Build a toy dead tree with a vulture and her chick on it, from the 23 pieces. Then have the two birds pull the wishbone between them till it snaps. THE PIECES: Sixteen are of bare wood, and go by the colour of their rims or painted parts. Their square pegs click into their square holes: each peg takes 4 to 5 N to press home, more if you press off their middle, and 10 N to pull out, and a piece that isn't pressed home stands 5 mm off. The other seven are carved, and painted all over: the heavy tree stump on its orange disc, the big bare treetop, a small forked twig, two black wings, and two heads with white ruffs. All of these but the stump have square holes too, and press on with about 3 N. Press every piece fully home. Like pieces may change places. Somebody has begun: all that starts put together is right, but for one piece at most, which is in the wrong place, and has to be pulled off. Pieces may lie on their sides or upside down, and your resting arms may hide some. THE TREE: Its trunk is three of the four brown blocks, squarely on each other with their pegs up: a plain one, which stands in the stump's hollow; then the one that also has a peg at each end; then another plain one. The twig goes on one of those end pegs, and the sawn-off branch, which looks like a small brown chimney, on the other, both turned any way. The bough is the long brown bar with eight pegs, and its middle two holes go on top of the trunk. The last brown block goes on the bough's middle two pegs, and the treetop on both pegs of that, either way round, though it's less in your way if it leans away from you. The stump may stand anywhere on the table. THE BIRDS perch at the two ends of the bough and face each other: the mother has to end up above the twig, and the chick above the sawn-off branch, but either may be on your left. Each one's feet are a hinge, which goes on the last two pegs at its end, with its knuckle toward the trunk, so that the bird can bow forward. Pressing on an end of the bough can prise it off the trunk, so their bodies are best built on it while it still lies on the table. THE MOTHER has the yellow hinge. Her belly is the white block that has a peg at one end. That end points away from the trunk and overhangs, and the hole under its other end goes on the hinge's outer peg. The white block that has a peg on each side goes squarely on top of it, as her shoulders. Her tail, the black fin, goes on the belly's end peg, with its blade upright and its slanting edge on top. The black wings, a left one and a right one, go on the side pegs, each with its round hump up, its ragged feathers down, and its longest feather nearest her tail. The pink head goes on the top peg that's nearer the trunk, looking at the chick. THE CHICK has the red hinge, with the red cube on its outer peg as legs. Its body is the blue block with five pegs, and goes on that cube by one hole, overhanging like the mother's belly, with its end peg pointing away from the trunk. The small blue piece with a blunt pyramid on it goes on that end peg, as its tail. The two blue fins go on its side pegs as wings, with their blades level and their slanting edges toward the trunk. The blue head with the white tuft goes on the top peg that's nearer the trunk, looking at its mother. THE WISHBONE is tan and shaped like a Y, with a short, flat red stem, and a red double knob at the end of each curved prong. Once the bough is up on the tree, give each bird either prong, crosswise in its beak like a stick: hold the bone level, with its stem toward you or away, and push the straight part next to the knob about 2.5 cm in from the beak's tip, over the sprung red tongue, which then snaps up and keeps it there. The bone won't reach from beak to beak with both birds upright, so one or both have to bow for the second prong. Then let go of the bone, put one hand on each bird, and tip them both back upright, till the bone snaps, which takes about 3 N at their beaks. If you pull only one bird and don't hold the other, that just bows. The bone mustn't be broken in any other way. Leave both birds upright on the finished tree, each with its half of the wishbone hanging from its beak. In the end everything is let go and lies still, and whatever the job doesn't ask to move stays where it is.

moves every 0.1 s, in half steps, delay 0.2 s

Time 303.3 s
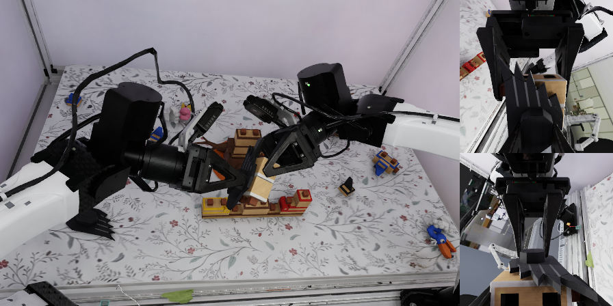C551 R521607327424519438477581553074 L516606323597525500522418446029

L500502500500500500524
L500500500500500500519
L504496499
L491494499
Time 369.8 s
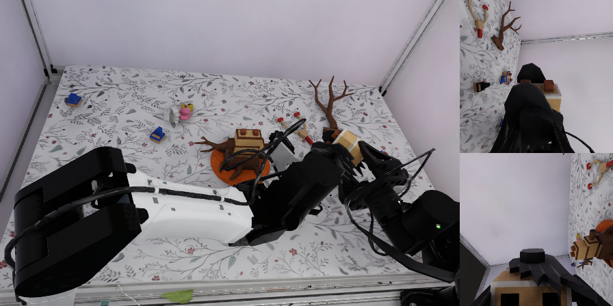C551 R575618354469502595483598492074 L563614348563516576516402507029

hold
hold
hold
L500498506502500499490
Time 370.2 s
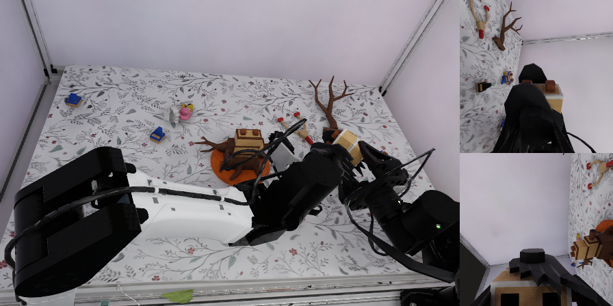C551 R575618354469502595483598492074 L563615348563517576517402507029

L500498511
L500498513504500501490
L503498514
L504496511
L504494511
L502492510
L501492508
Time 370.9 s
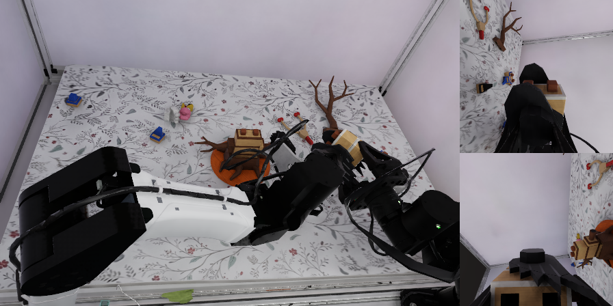C551 R575618354469502595483598492074 L564615348563517576519402506029

L499492509
L499492509
L499494509
L502494506
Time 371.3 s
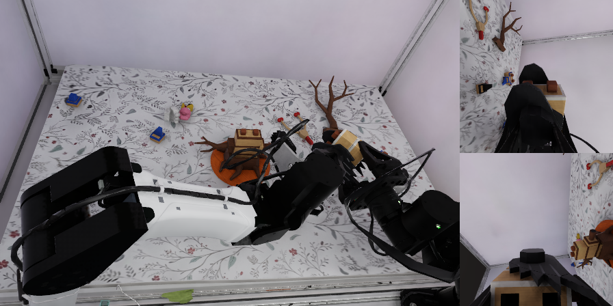C551 R575618354469502595483598492074 L564615349563517576519402506029

L503496503
L504498499
L504498499
hold
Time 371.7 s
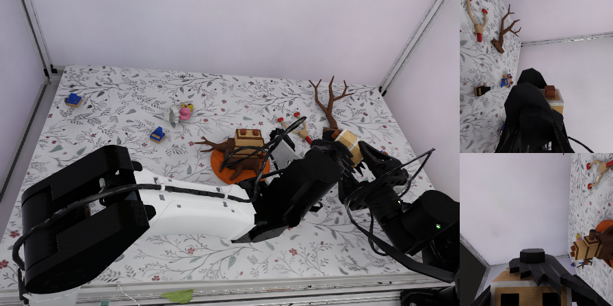C551 R575618354469502595483598492074 L564615350563516576518402505029

hold
L503500501
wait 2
L501500504
L504502505
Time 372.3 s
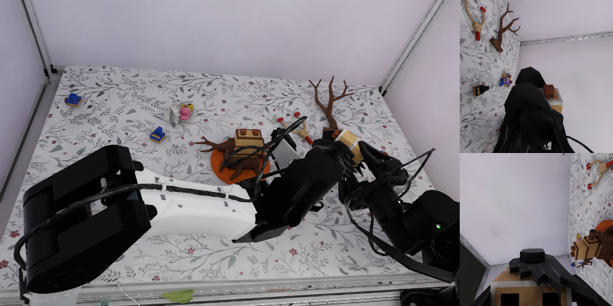C551 R575618354469502595483598492074 L565614350563515576517402505029

L502502506
L501502504
hold
hold
